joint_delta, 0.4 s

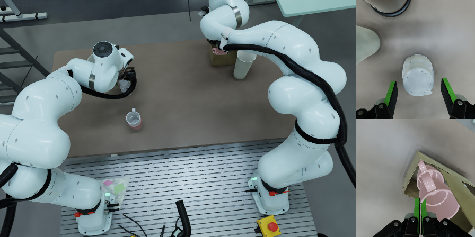R joints 2 17 16 -97 -10 113 -6, 619 -244 150, 5 -9 -100, 50 -86 10, 4. L joints -17 -2 -5 -137 7 147 -24, 509 226 69, 20 0 -98, 1 -100 1, 70. Camera -171 10 1131, 40 -2 -92, -10 -99 -2

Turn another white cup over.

R501514496473492543506496 L502518501498511522491499
